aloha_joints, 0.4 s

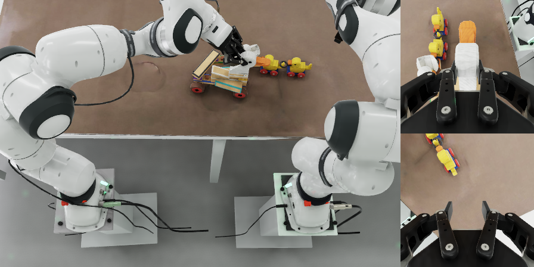R joints -23 -21 11 -129 4 110 -70, 444 -478 218, 1 0 -100, 84 -55 0, 55. L joints -26 2 -29 -117 -44 141 75, 358 -156 204, -8 -64 -77, -99 12 0, 32. Camera -275 -21 1153, 36 0 -93, 1 -100 0
[-0.453, 0.038, -0.510, -2.042, -0.761, 2.454, 1.306, 0.37, -0.398, -0.363, 0.192, -2.254, 0.075, 1.915, -1.220, 0.63]

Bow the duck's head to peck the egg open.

[-0.440, 0.007, -0.506, -2.080, -0.770, 2.453, 1.329, 0.00, -0.398, -0.364, 0.192, -2.254, 0.075, 1.915, -1.220, 0.64]
